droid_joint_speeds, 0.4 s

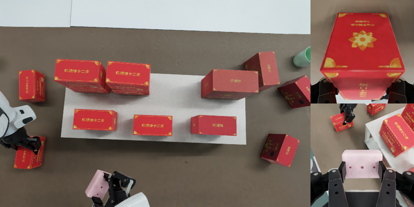R joints 34 -14 21 -122 13 146 -12, 333 132 351, 30 54 -78, 88 -48 0, 54. L joints -16 9 20 -123 3 99 11, 387 492 55, -57 3 -82, -6 -100 0, 58. Camera 473 13 876, 14 -3 -99, 1 -100 3

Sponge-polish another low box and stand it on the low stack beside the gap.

[0.00, 0.00, 0.00, 0.00, 0.00, 0.00, 0.00, 0.84, -0.01, -0.13, -0.01, 0.17, -0.06, -0.40, 0.14, 0.80]
